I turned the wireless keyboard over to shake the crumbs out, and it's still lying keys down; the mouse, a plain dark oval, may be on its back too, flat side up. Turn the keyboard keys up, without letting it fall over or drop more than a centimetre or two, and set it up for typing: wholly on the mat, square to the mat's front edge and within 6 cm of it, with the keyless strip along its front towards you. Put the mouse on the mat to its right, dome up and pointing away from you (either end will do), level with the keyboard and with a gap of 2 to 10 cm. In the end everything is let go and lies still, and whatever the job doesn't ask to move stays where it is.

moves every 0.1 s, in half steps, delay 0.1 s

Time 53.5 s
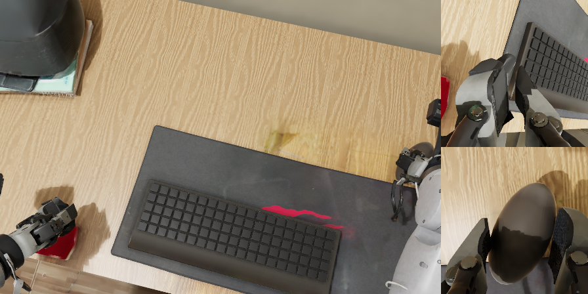C573 R591711304516583554596501471050e550674200 L435695279549564559574434510000e392638164

R494504448500480492490
R492506448497484495490
R482502440497480495490
R481506428496480493490
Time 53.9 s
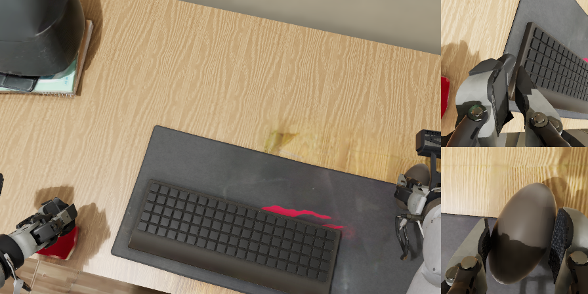C573 R588711293510582556599496487050e551677187 L435695279549564559574434510000e392638164

R479508427495482495490
R477510427491484498490
R475508428491486498490
R487506454496492499490
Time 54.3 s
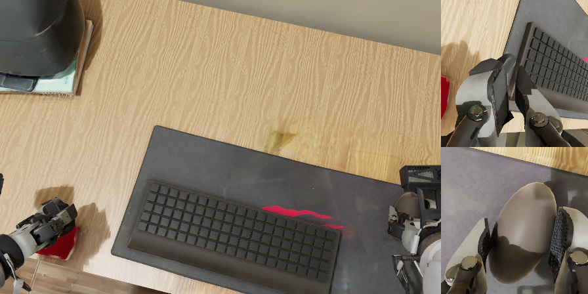C573 R582712279505584554600494501050e551677175 L435695279549564559574434510000e392638164

R485508454494492501490
R478508441492490502490e508492447
R474512430490490500490e508488437
R483508453494494499490
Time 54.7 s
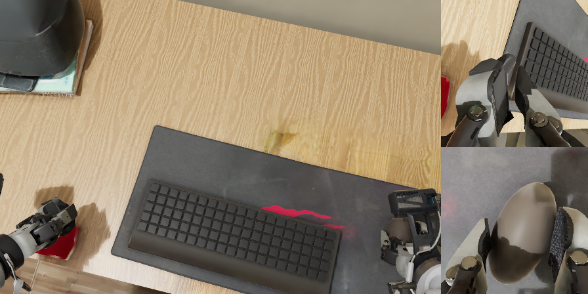C573 R578713269500587550600495508050e551676166 L435695279549564559574434510000e392638164

R483508461494496501490
R478510460492496502490
R478512458490496502490
R480510466492496502490e516492472
